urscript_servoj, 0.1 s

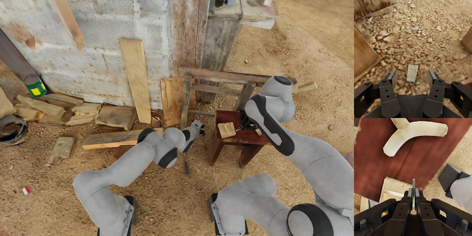R joints 19 -43 -29 -147 -10 104 22, 325 -366 528, -5 18 -98, -92 -40 -3, 3. L joints -49 77 5 -82 -10 202 -46, 569 -223 75, 54 -42 -72, -62 -78 -1, 52. Camera -160 -1 1376, 54 -3 -84, -3 -100 1
servoj([0.3386, -0.7559, -0.5140, -2.5574, -0.1737, 1.8085, 0.3798]) # right
rq_move(245) # right
servoj([-0.8566, 1.3430, 0.0806, -1.4280, -0.1670, 3.5234, -0.7987]) # left
rq_move(99) # left

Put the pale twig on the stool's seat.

servoj([0.3410, -0.6461, -0.5942, -2.4800, -0.2034, 1.8041, 0.2673]) # right
rq_move(255) # right
servoj([-0.8560, 1.3406, 0.0826, -1.4290, -0.1681, 3.5246, -0.8006]) # left
rq_move(98) # left
